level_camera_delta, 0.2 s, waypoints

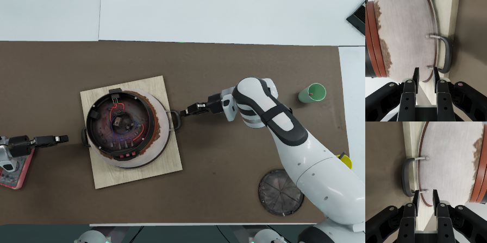R 26 804 133, -88 43 -20, -42 -90 -7, 25. L -447 788 27, 89 41 21, -40 91 -10, 25. Camera 879, 2 99 12, 100 -2 0

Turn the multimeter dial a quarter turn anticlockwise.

R510512494500501497501 L490523493496503504501
